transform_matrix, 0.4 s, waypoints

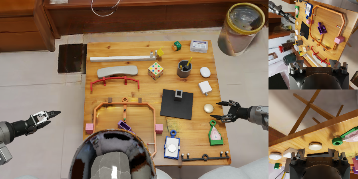R 456 -413 29, 37 67 -64, -87 49 0, 68. L 307 259 320, 50 -61 -61, -18 62 -76, 78. Camera -64 -32 1318, 44 0 -90, 0 -100 0
right matrix: -0.312 -0.874 0.371 0.456 -0.562 0.485 0.670 -0.413 -0.766 0.001 -0.643 0.029; gripper: 0.068
left matrix: -0.845 -0.181 0.502 0.307 -0.495 0.620 -0.609 0.259 -0.201 -0.763 -0.614 0.320; gripper: 0.078

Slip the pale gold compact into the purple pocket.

right matrix: -0.305 -0.878 0.369 0.465 -0.563 0.479 0.673 -0.404 -0.768 -0.002 -0.641 0.019; gripper: 0.069
left matrix: -0.845 -0.182 0.503 0.307 -0.495 0.621 -0.608 0.259 -0.202 -0.763 -0.614 0.320
